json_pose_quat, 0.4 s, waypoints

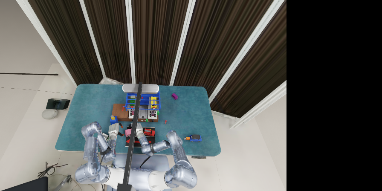R 367 97 43, -20 74 -64, 96 27 1, 43, tips -23 93 113, -39 129 134, -34 77 77, -48 82 64, -65 80 58. L 355 159 87, 15 -55 -82, 96 27 0, 57, tips -4 90 126, 11 135 149, 13 82 72, 32 78 72, 49 80 66. Camera -93 -35 1273, 56 3 -82, 5 -100 0
{"right": {"position": [0.367, 0.097, 0.043], "rotation": [0.334, -0.547, -0.724, -0.257], "gripper": 0.043, "thumb": [-0.023, 0.093, 0.113], "index": [-0.039, 0.129, 0.134], "middle": [-0.034, 0.077, 0.077], "ring": [-0.048, 0.082, 0.064], "little": [-0.065, 0.080, 0.058]}, "left": {"position": [0.355, 0.159, 0.087], "rotation": [0.236, 0.576, 0.762, -0.181], "gripper": 0.057, "thumb": [-0.004, 0.090, 0.126], "index": [0.011, 0.135, 0.149], "middle": [0.013, 0.082, 0.072], "ring": [0.032, 0.078, 0.072], "little": [0.049, 0.080, 0.066]}}

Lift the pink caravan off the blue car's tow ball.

{"right": {"position": [0.366, 0.097, 0.044], "rotation": [0.332, -0.545, -0.726, -0.256], "gripper": 0.031, "index": [-0.039, 0.130, 0.134]}, "left": {"position": [0.355, 0.158, 0.087], "rotation": [0.236, 0.576, 0.762, -0.180], "gripper": 0.065}}
